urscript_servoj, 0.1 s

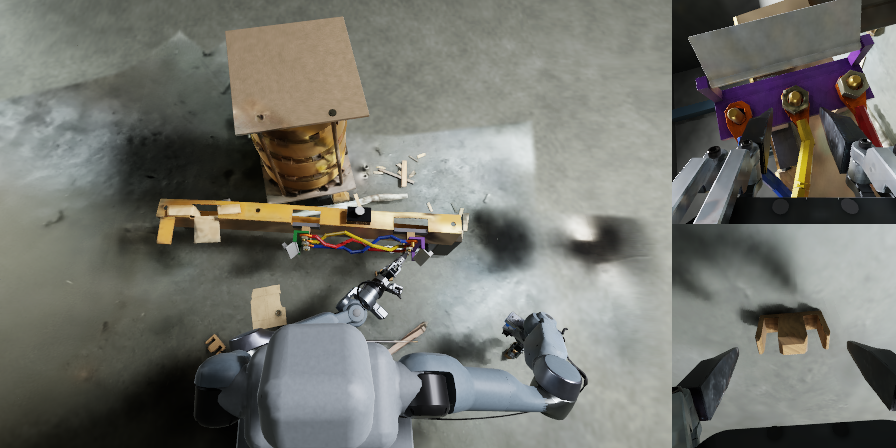R joints -73 17 -9 52 13 -12 -42, 87 -756 72, -19 -18 -97, 69 -72 0, 90. L joints 50 -85 41 -81 86 25 5, 410 -293 289, 72 -68 -15, 3 25 -97, 39. Camera 57 -22 1546, 36 -2 -93, -2 -100 1
servoj([-1.2777, 0.2969, -0.1524, 0.9045, 0.2257, -0.2118, -0.7262]) # right
rq_move(29) # right
servoj([0.8661, -1.4828, 0.7149, -1.4156, 1.5026, 0.4417, 0.0921]) # left
rq_move(157) # left

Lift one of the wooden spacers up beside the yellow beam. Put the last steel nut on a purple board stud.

servoj([0.8740, -1.4725, 0.7178, -1.4320, 1.5065, 0.4470, 0.0978]) # left
rq_move(154) # left
